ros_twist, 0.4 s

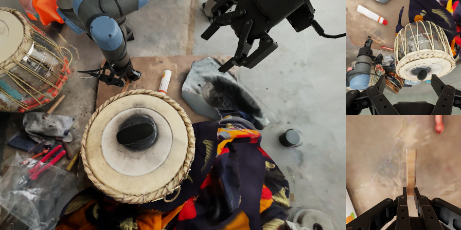R 348 -279 79, -13 0 -99, -54 -84 7, 15. L 575 -62 442, 4 -64 -77, 100 7 0, 84. Camera 795 -213 755, -33 10 -94, 27 96 1

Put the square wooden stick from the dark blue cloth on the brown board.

right_twist: {linear: {x: 0.001, y: 0.000, z: -0.042}, angular: {x: 0.00, y: 0.00, z: 0.00}}
right_gripper: {position: 0.000}
left_twist: {linear: {x: 0.000, y: 0.000, z: 0.000}, angular: {x: 0.00, y: 0.00, z: 0.00}}
left_gripper: {position: 0.084}
